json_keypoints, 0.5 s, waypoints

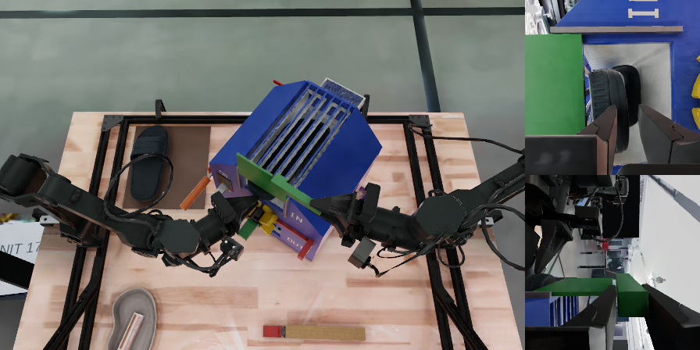R -55 -88 387, 29 96 0, 1 -1 100, 16. L 1 25 262, 59 -80 -9, -5 8 -100, 14. Camera -299 -2 1020, 43 1 -90, 1 -100 -1
{"right": {"points": [-90.6, -203.0, 387.1, -55.5, -88.2, 369.3, -55.2, -88.4, 405.5]}, "left": {"points": [-69.9, 121.8, 272.6, -0.1, 26.8, 244.5, 1.5, 24.1, 278.7]}}

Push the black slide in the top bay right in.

{"right": {"points": [-90.5, -203.1, 387.1, -55.4, -88.3, 375.2, -55.3, -88.4, 399.8]}, "left": {"points": [-43.9, 103.6, 271.5, 26.2, 8.4, 244.7, 27.5, 5.9, 278.2]}}
